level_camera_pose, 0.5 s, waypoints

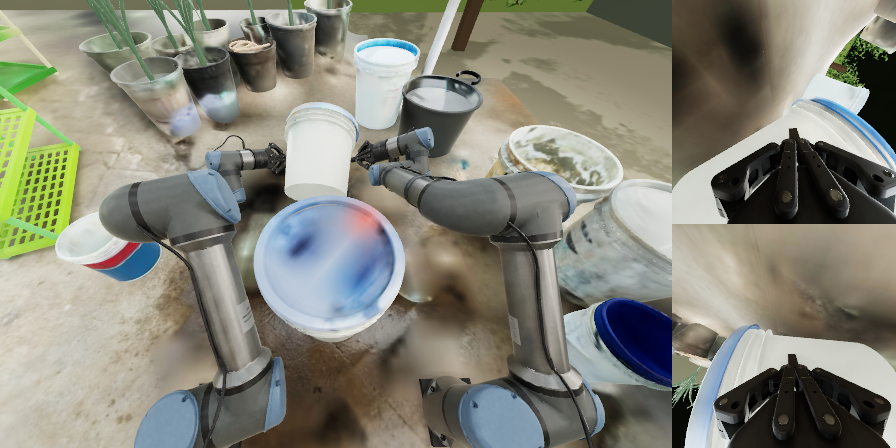R 74 628 772, -80 54 28, -3 42 -91, 0. L -206 632 791, 73 38 56, -4 -80 60, 0. Camera 767, 0 82 57, 100 0 0
R518657443420554528497542409000 L448658448573538556496420560000

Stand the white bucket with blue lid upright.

R517649434421556524504544410000 L448650439574542552502420560000
